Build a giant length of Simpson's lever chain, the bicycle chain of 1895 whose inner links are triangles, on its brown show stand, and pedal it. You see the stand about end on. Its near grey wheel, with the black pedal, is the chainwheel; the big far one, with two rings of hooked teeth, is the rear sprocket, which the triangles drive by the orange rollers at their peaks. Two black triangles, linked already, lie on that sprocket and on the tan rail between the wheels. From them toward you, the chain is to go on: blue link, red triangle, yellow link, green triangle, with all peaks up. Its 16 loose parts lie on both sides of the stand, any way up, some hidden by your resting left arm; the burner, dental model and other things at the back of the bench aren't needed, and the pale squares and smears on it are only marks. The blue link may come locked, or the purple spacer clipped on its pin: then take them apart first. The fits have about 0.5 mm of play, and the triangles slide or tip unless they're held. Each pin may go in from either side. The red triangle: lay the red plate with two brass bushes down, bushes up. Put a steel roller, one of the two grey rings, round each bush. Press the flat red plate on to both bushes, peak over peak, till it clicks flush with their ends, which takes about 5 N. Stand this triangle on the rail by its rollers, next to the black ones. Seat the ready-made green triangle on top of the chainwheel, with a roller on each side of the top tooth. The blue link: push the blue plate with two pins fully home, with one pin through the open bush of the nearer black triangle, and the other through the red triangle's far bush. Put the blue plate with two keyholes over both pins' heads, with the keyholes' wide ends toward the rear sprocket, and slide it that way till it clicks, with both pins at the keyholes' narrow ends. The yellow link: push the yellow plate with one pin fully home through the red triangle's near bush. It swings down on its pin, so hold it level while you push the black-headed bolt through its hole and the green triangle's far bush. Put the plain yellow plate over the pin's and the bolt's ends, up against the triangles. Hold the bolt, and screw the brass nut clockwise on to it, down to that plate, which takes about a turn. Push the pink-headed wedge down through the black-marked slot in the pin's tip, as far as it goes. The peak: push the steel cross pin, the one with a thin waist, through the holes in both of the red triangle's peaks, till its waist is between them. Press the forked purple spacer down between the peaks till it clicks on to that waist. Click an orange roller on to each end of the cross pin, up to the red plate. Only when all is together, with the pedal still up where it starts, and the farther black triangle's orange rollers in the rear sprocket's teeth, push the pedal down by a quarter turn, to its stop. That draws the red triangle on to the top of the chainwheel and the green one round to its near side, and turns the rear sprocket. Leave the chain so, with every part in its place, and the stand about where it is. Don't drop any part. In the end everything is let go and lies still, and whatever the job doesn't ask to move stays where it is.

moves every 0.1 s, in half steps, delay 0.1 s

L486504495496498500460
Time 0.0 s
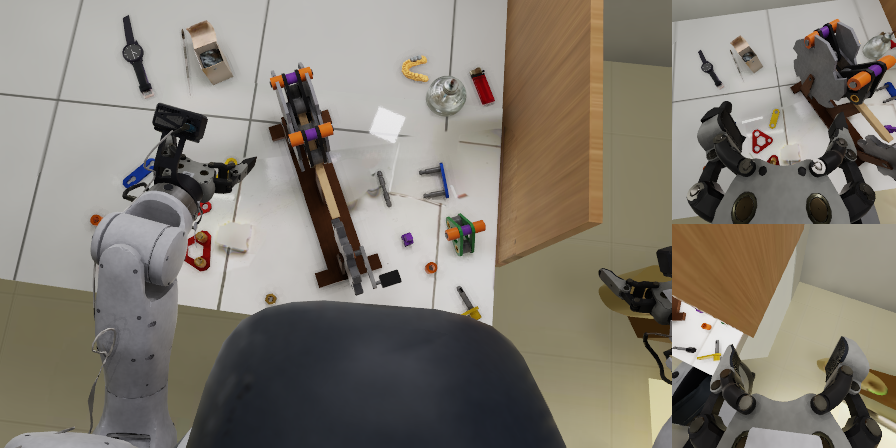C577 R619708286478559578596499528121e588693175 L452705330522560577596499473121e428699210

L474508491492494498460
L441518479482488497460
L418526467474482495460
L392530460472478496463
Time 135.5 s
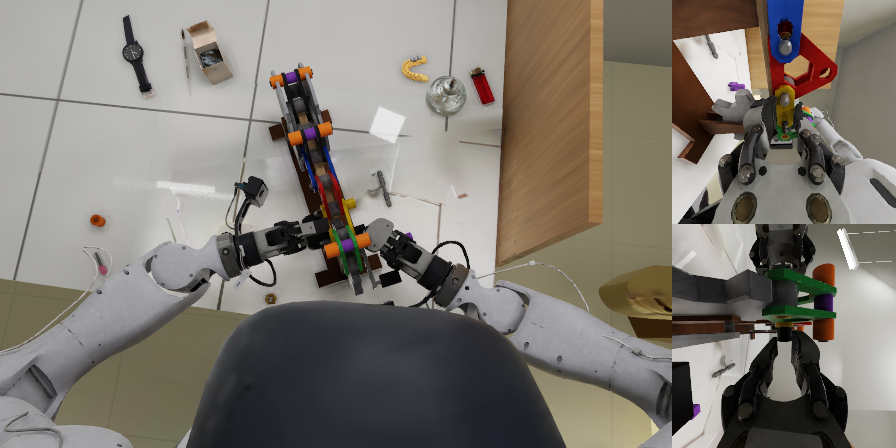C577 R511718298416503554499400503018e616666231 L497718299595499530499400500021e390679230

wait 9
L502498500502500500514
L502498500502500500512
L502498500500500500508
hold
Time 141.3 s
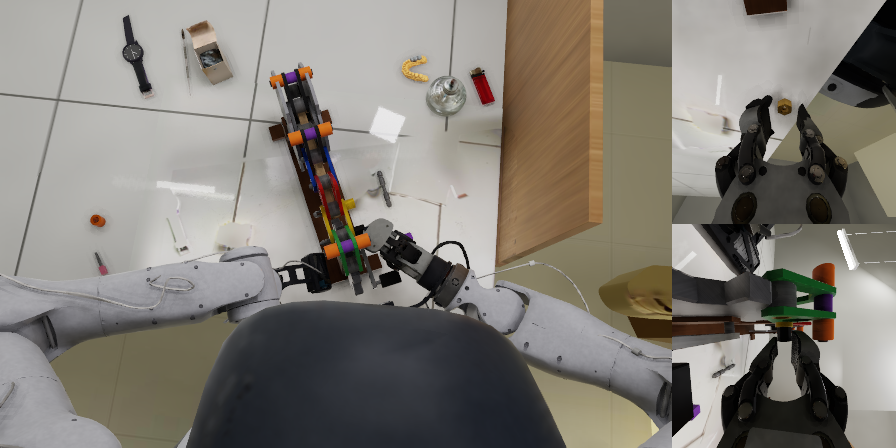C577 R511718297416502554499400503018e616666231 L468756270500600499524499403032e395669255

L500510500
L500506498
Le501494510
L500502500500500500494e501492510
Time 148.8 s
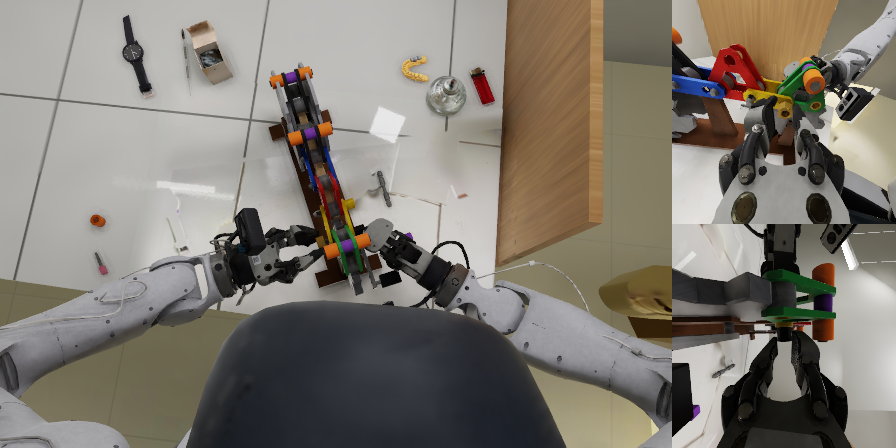C577 R511718297416502554499400503018e616666231 L495719292594501533533480408020e383668238

L502500498518498507500
L502500498528500510500
L500500498535500512500
L500500498551500519500
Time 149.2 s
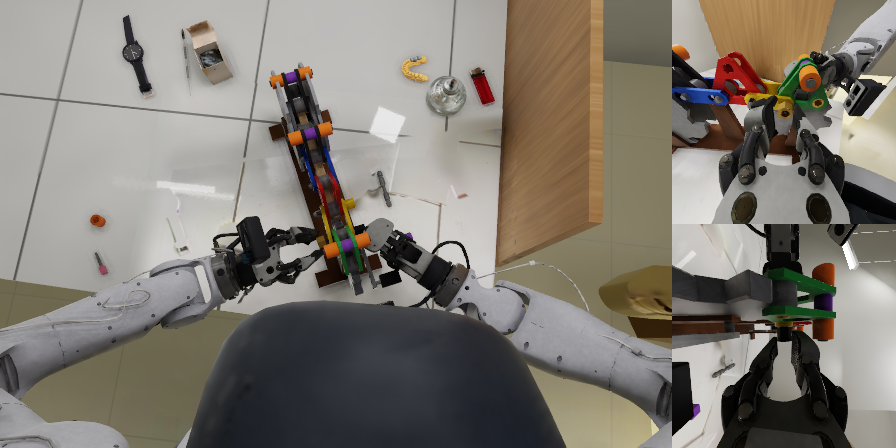C577 R511718298416502554499400503018e616666231 L495719292594501535535501406020e383668238

L502500498565500524500
L502500498577502528500
L502500498582502531500
L502500498584500531500
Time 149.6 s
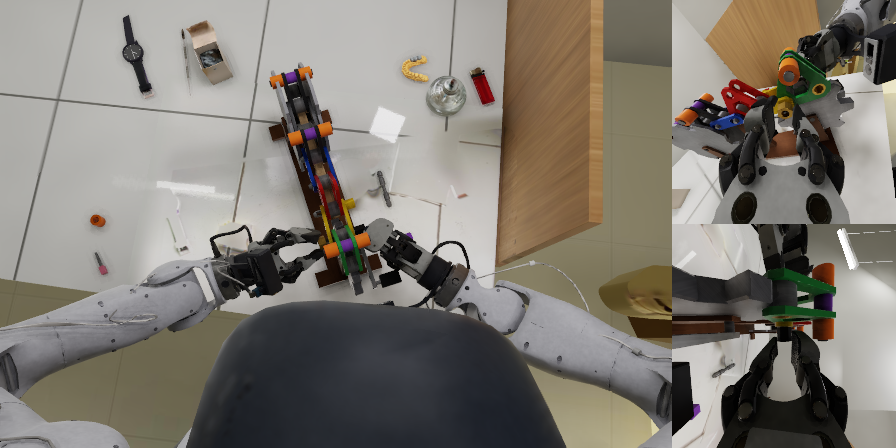C577 R511718298416502554499400503018e616666231 L495719292594501535528557423020e383668238

L502500498584500531500e500504494
L502500498584502533500e500504492
L502500500584500531500
L502500500581500529500
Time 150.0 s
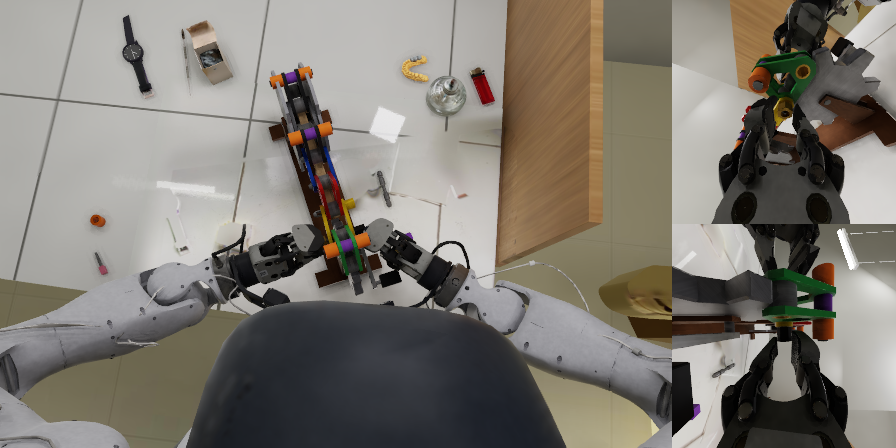C577 R511718297416502554499400503018e616666231 L496718292594500535509596474020e383668237

L502500500577500528500
L502500500563500524500
L500500500549500519500
L500500500531500512500
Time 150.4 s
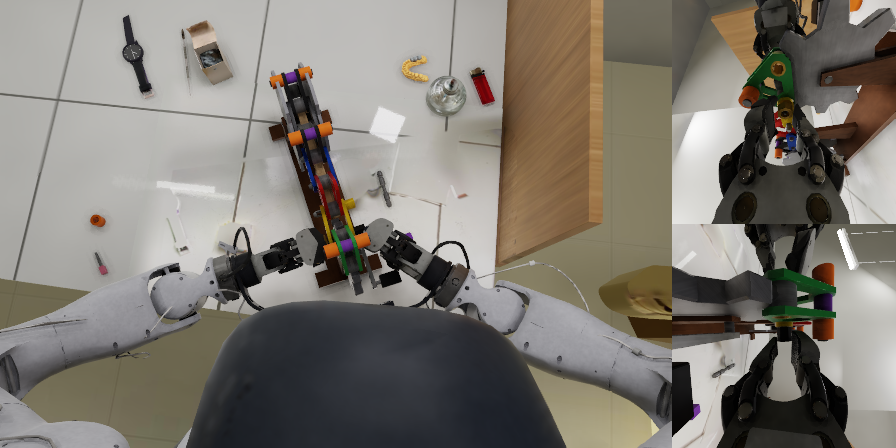C577 R511718297416502554499400503018e616666231 L496718292594500535492597521020e383669237

L500500500520500507500
L500500500510498503500
hold
hold
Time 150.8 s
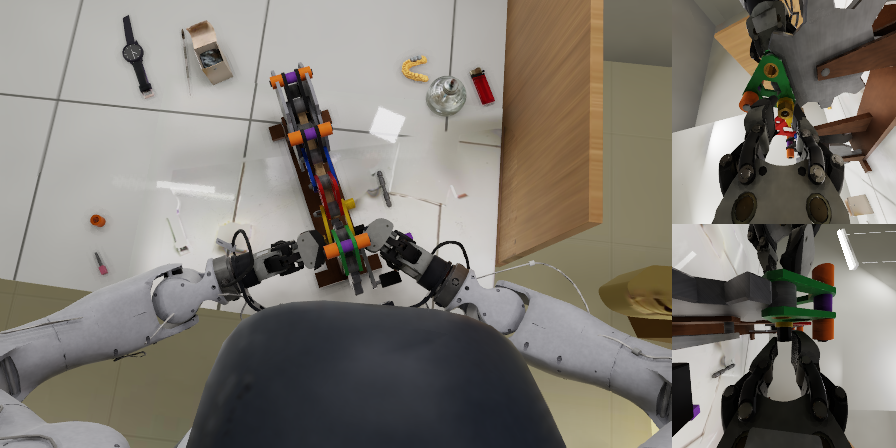C577 R511718297416502554499400503018e616666231 L496718292594500535489595530020e383669237

hold
hold
L500502500500500500514
L500500500500500500510
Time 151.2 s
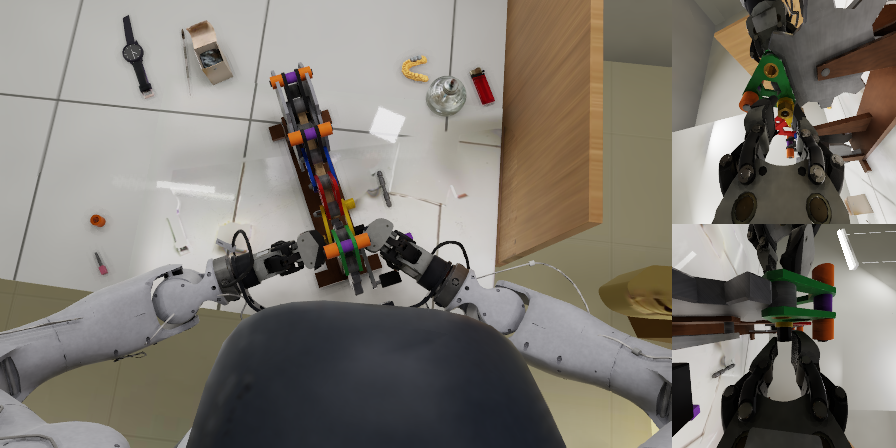C577 R511718297416502554499400503018e616666231 L496718292593500535489595530022e383669237

L500502500500500500507
hold
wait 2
L500500498500504500500
L498500496500508500500
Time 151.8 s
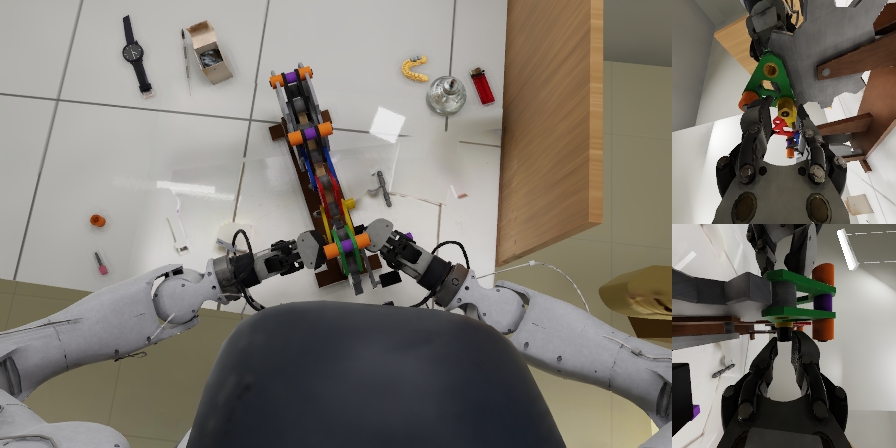C577 R511718297416502554499400503018e616666231 L496718292594500534489595530029e384669237

L498500500490506497500
L498500500480504495500
L498500500470502490500
L498500500465502488500
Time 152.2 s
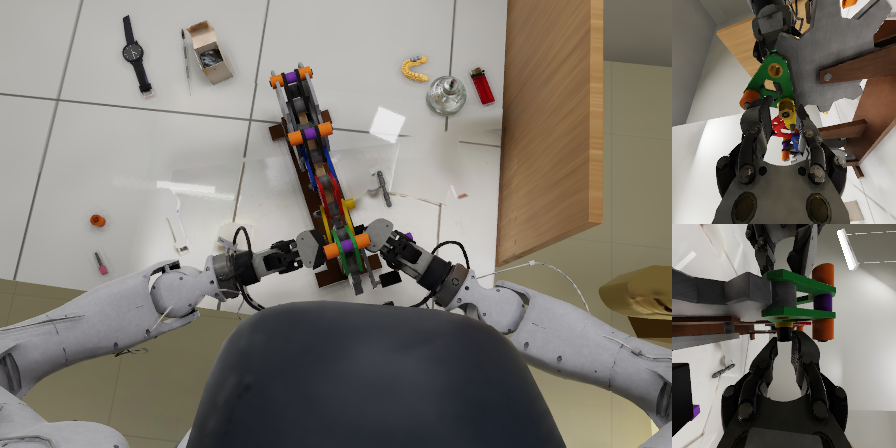C577 R511718297416502554499400503018e616666231 L496718292595500532495598517029e384668238

L498502500449502483500
L498502500433500480500
L498500500421500476500
L500496498417502471500
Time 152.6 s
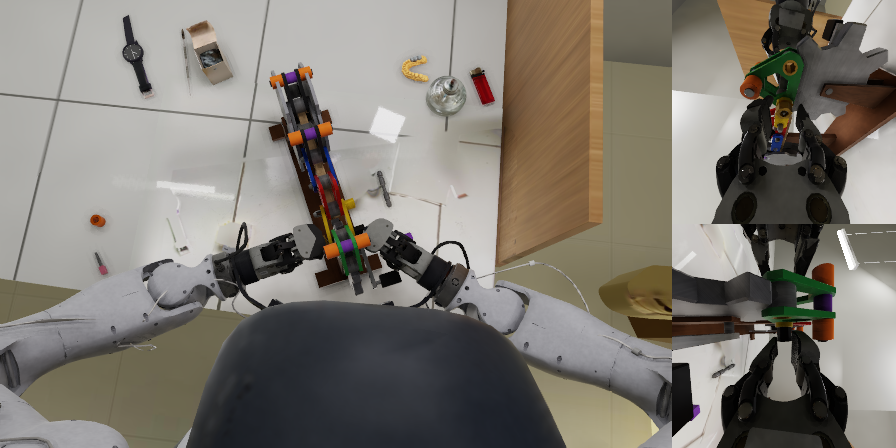C577 R511718297416502554499400503018e616666231 L496719292595501532509595470029e384668239

L500496500415500471500
L498498502415500471500
L500494500416500469500
L500496502415500471500e501512484
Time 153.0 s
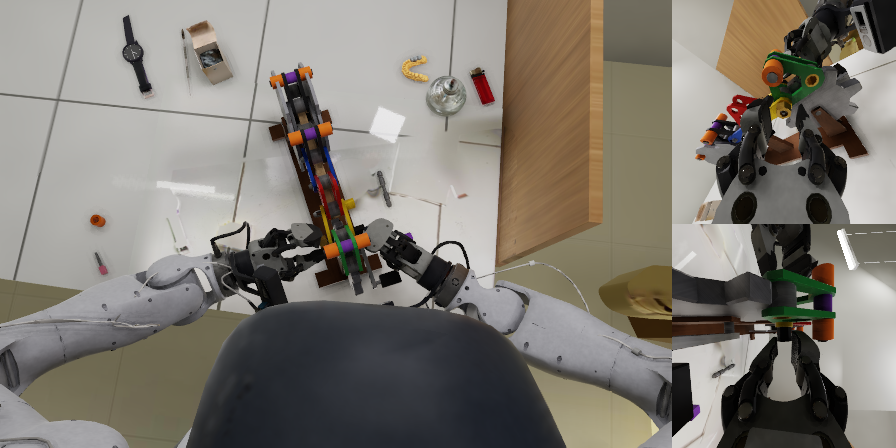C577 R511718297416502554499400503018e616666231 L496719292595501531525554420029e384668238

L500496502419500471500e501512484
L498496504423498472500
L498498502437498478500
L498498502451498483500
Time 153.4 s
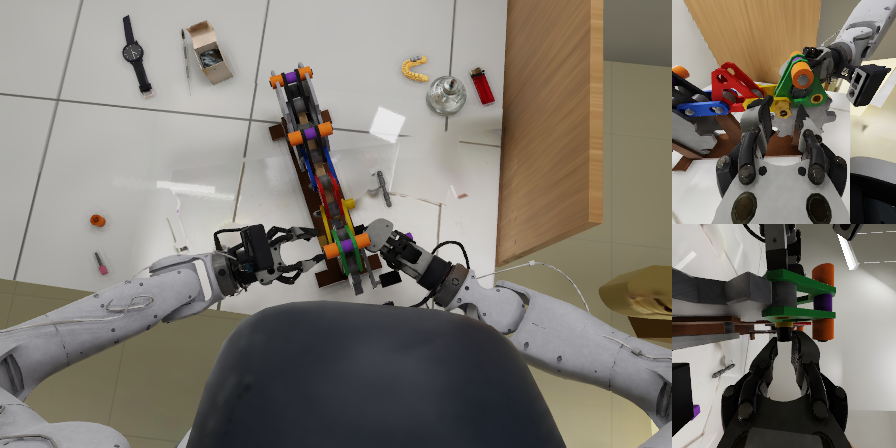C577 R511718297416502554499400503018e616666231 L496719291595501530530498405029e384670237

L500496502467500488500
L500498502480500493500
L500498504492498498500
L498498504
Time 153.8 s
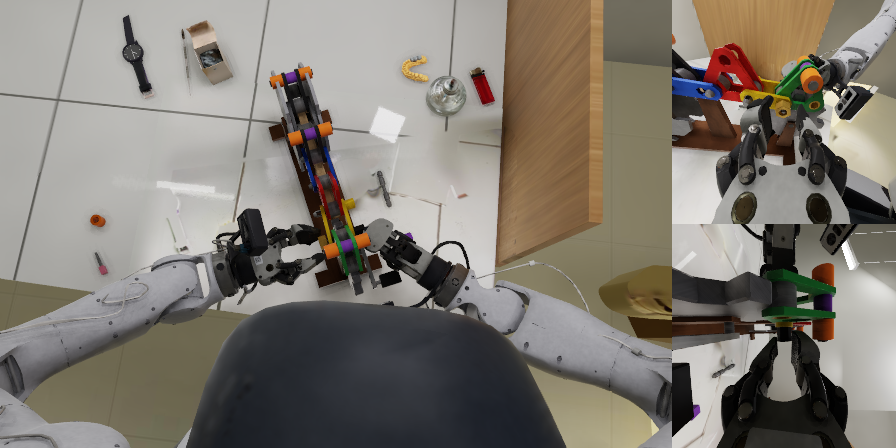C577 R511718297416502554499400503018e616666231 L496719291595501530530481407029e384670236

L498496502500500498494
L498496502500500498494
L498498504500498500489
L500498504500498500489
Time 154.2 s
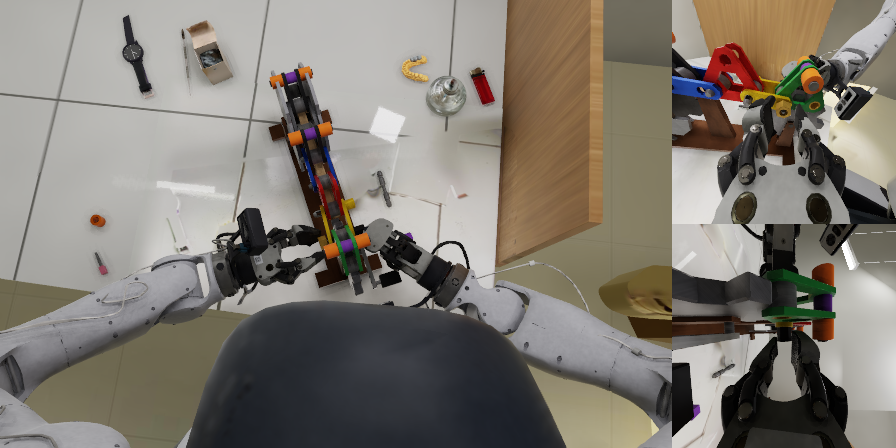C577 R511718297416502554499400503018e616666231 L496719292595501531530480407022e384670236

L500498500500500498489
L500498500500500498490
L500498500500500500494
L500500500500500500494
